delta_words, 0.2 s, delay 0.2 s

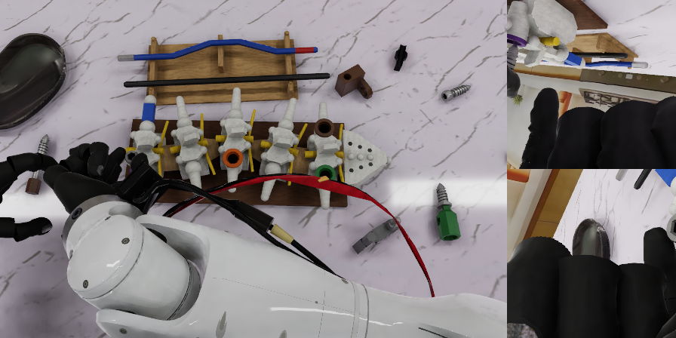R -174 578 235, 37 63 68, 92 -14 -37, 14, tips -11 -132 204, -4 -147 195, -24 -125 103, -9 -127 94, 10 -120 89. L -285 591 189, 79 61 1, 12 -18 98, 54, tips -23 125 203, -12 187 196, -15 136 94, 0 136 82, 16 127 79. Camera 700, -2 93 36, 100 2 0

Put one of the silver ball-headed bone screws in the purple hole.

R left 1 up 1 near 1 tipnear 1 tipright 4 close 14t499500500i500500500 L right 0 tipaway 0 open 2
